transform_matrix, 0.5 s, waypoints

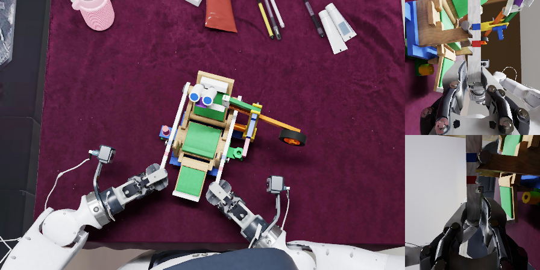R 292 1 140, 69 72 6, 11 -2 -99, 20. L 321 113 139, 51 -86 3, -12 -4 99, 20. Camera 118 21 1326, 24 0 -97, 2 -100 0
right matrix: 0.713 0.109 0.693 0.292 -0.695 -0.019 0.718 0.001 0.092 -0.994 0.062 0.140; gripper: 0.020
left matrix: 0.854 -0.116 0.507 0.321 0.507 -0.037 -0.861 0.113 0.119 0.993 0.028 0.139; gripper: 0.020

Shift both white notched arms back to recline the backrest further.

right matrix: 0.720 0.025 0.694 0.304 -0.694 0.002 0.720 -0.001 0.017 -1.000 0.019 0.150; gripper: 0.000
left matrix: 0.863 -0.040 0.504 0.332 0.501 -0.059 -0.863 0.109 0.065 0.997 -0.031 0.150; gripper: 0.000
